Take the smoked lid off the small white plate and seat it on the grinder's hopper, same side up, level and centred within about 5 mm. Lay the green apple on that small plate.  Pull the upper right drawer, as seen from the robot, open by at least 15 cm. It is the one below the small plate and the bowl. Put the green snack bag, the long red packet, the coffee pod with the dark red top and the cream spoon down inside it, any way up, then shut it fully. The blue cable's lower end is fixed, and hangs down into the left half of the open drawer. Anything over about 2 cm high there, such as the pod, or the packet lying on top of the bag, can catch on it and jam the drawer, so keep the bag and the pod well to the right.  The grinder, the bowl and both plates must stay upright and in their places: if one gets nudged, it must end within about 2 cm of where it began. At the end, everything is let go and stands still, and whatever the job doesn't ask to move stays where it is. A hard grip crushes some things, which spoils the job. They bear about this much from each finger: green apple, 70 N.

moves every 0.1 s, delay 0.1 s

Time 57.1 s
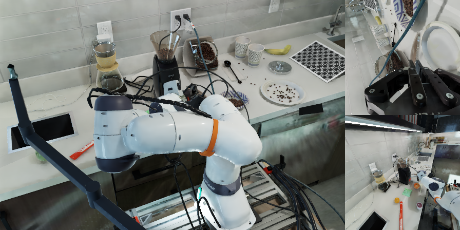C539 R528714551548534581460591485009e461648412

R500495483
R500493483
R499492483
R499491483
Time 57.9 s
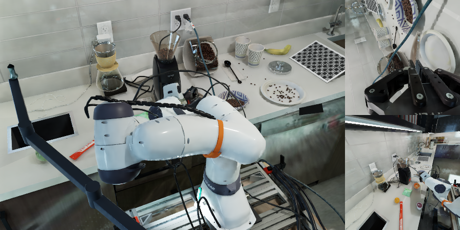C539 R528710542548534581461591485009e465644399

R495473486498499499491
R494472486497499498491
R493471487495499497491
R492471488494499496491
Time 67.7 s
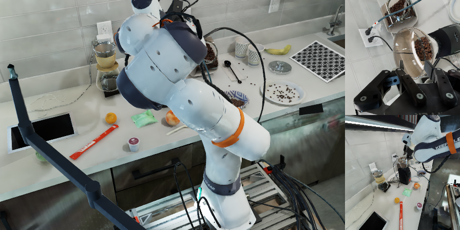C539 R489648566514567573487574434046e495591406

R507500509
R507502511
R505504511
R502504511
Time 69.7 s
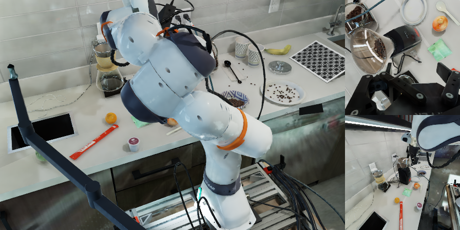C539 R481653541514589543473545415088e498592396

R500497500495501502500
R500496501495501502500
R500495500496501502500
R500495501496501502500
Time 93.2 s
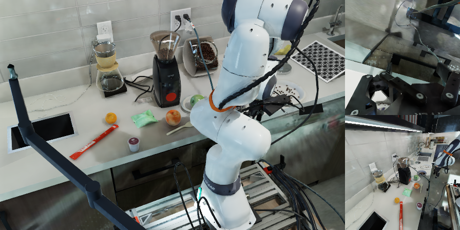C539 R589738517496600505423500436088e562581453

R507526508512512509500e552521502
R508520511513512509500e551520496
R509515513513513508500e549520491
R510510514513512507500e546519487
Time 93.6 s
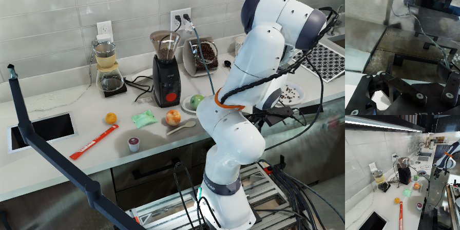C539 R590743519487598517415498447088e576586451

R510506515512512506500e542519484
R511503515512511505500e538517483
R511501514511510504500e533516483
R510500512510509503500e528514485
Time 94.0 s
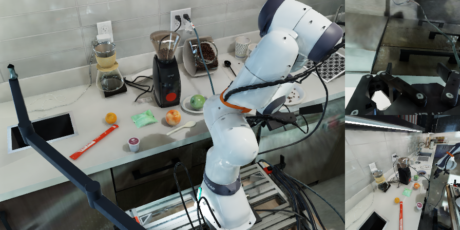C539 R593743522485595526411498455088e584588447

R509500510508507502500e522512488
R506501507507505501500e517510492
R504502505505503500500e512508495
R503503503504502500500
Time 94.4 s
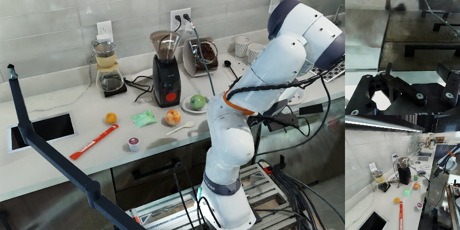C539 R594742524484593532408498460088e588590444

R503503502
R503503501
R503503501
R502503500
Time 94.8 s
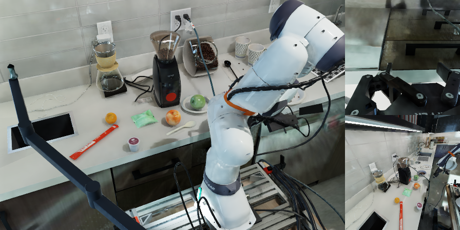C539 R595742525485593534408499461088e590591444

R501503499
hold
hold
hold
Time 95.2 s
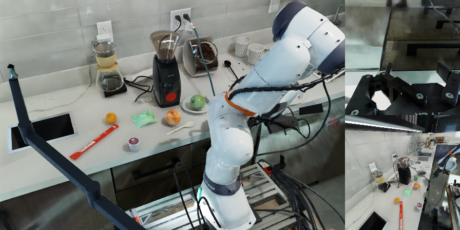C539 R595743525485592535408500461088e591592444

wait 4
R499507503
R497516506
R494533514501500500500
R491548521502500501500
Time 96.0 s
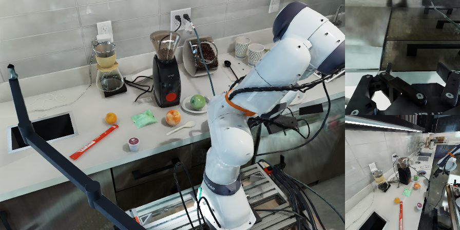C539 R595745525486593535408501461088e593596446

R489558527503499502500
R489565529503499503500
R492560527503500502500
R495553524
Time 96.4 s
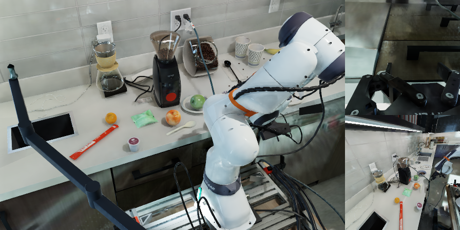C539 R591759531484591538408500461088e601607454

R497543520
R499535517
R501529513
R502525510
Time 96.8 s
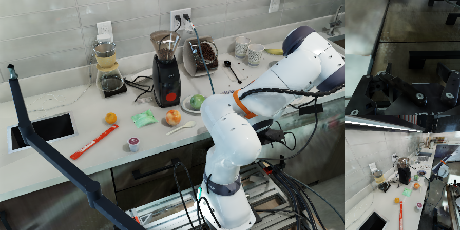C539 R589770536483591539408499462088e606619460

R505519501
R507515493499498499500
R509512486497498498500
R512510479496498498500
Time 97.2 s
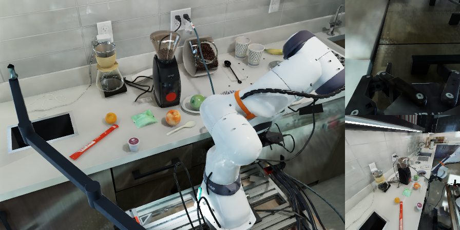C539 R590772536483591539407499462088e607622461

R517511467492498496500
R521510456489498495500
R522509448486498494500
R522506445485498494500
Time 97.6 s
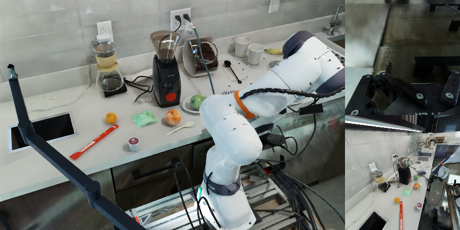C539 R594775529486593535407500463088e606621462

R519502450485498494500
R515499457487498495500
R511497466489498497500
R509496471491498498500
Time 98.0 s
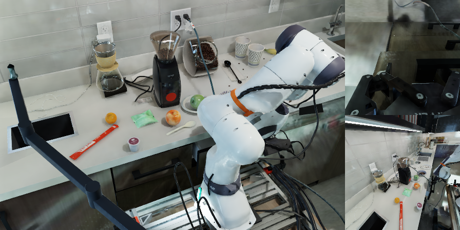C539 R598777519491596525407501462088e602617465

R506485477493498499500
R505475481494498499500
R504449482493499499500
R504427481491499498500
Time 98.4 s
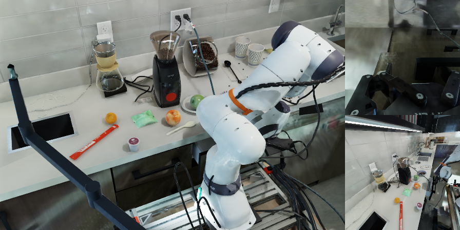C539 R600772515492597521408501461088e594608465

R495419493489499497481
R484417506488500496481
R470439524490501496460
R460462536492502497469
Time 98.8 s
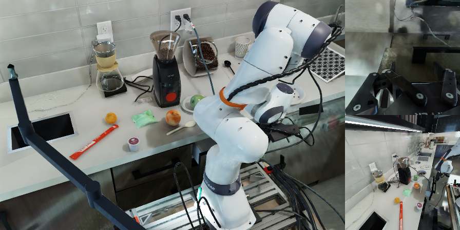C539 R600754517495599513409501459065e581595465

R500500500500500500478
R500500500500500500488
R501499500
R504497495
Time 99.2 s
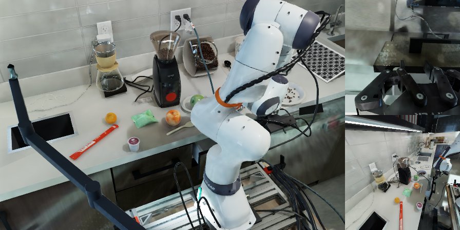C539 R598752519496599514409502458044e575591465

R504497495
R504497495
R502497497
R500497499
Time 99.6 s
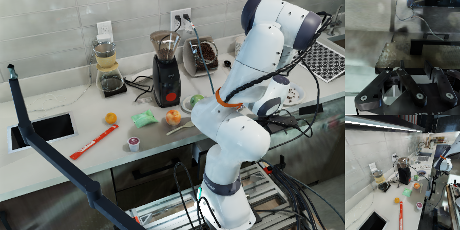C539 R599752518496599514409502458044e575591464

R499497499
R499497499
R500497499
R500497499
R501497499
R500498499e499498498
R500500500e500500500
Re500501501
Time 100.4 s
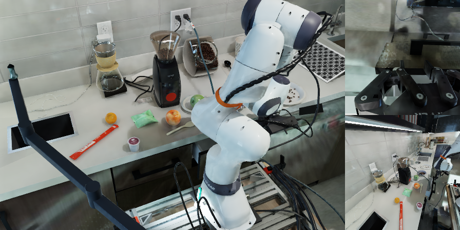C539 R599752518496599514409502458044e575591464

Re501501501
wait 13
R500494500
R501486498
R497479502
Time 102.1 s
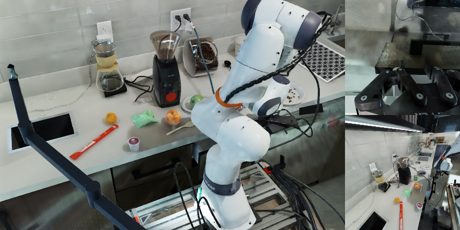C539 R599752518496599514409502458044e574590464

R493474505498501500500
R485477512496502501500
R478482519495502500500
R476490521495502500500
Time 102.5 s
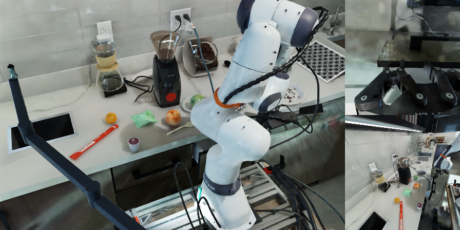C539 R597747521496599512409502459044e570588463

R477498522495502500500
R486510514496502500500
R495519507497502500500
R501529502497502501500
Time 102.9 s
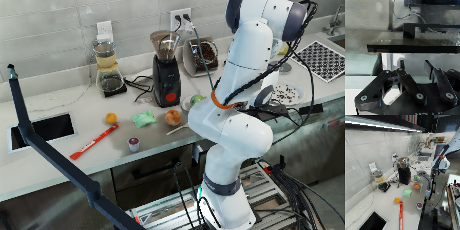C539 R590747526497599510408501460044e565588467

R504536501
R507533500
R507529499
R510520495
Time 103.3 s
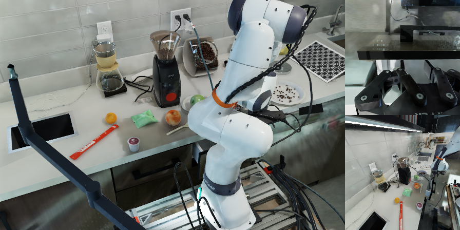C539 R589755524496600508408499461044e567592471

R512513490499500499500
R514509484
R515506480
R516506475
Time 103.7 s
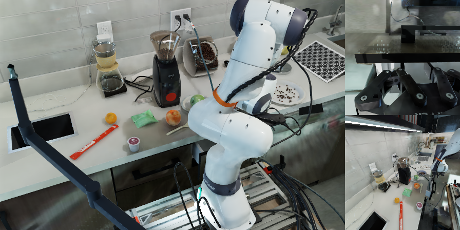C539 R591757523496600508408499461044e569594473

R516505472498499498500
R517505466497499498500
R518504462497499498500
R519502459497499498500
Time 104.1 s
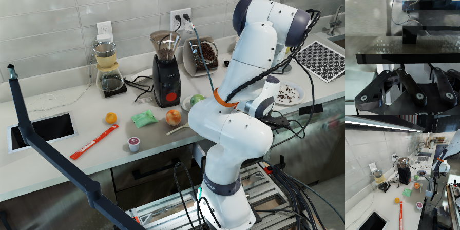C539 R594758517497600506408500461044e571594471

R520501456497500498500
R521499454496500498500
R520498454496499498500
R520497455496499498500
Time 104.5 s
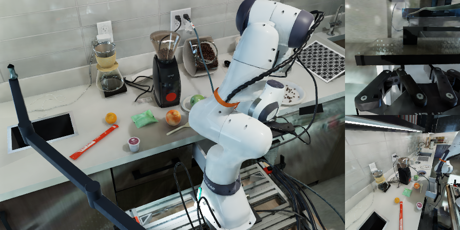C539 R598759507498600503408500461044e573593470

R519497456497499498500
R517497462497499499500
R514497467
R511497476
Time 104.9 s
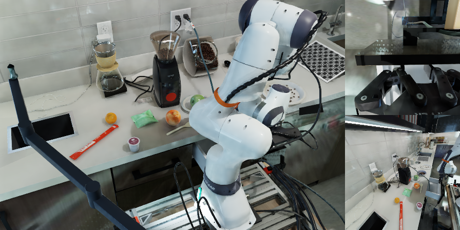C539 R602759498499600501408499461044e574593467

R508497483
R505497488
R505497490
R504497491
